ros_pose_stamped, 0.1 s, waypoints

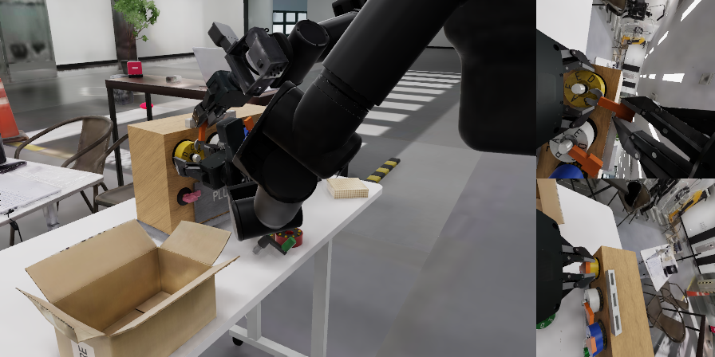R 538 94 301, 71 8 -70, -9 -98 -20, 22. L 573 109 215, 99 -8 10, -9 -97 22, 66. Camera -128 780 500, 55 -76 -33, -81 -58 0
right_pose: {position: {x: 0.5378, y: 0.0936, z: 0.3014}, orientation: {x: -0.918, y: 0.079, z: -0.382, w: 0.077}}
right_gripper: {position: 0.0218}
left_pose: {position: {x: 0.5728, y: 0.1086, z: 0.2153}, orientation: {x: 0.671, y: 0.048, z: 0.732, w: 0.109}}
left_gripper: {position: 0.0661}

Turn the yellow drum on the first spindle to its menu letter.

right_pose: {position: {x: 0.5465, y: 0.0934, z: 0.2992}, orientation: {x: -0.911, y: 0.081, z: -0.396, w: 0.076}}
right_gripper: {position: 0.0000}
left_pose: {position: {x: 0.5727, y: 0.1086, z: 0.2154}, orientation: {x: 0.670, y: 0.050, z: 0.733, w: 0.105}}
left_gripper: {position: 0.0250}
